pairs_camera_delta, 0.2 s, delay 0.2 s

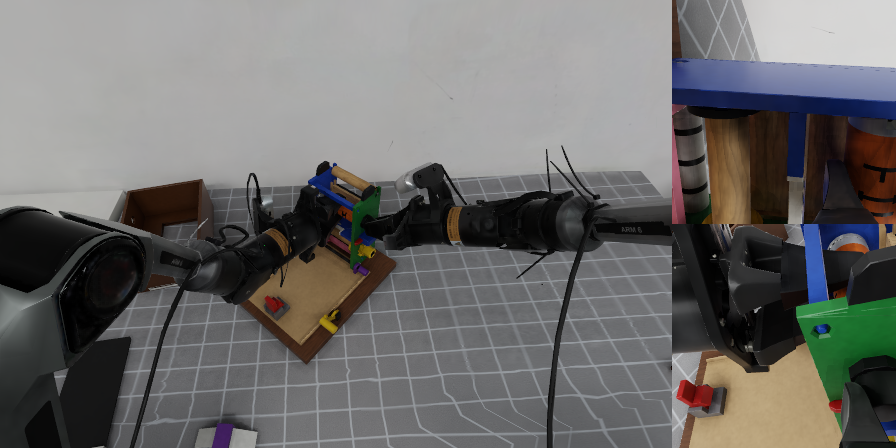R 67 4 610, -75 3 66, 62 -31 72, 21. L 0 -28 643, 66 -45 61, 9 -76 -65, 28. Camera 597, -3 -66 -75

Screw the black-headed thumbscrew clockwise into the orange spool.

R: position x=+0 y=-1 z=+1 rotation rx=-6.7 ry=-4.9 rz=+3.6 grip=-21 | L: position x=+0 y=+0 z=+0 rotation rx=+0.0 ry=+0.0 rz=+0.0 grip=-28
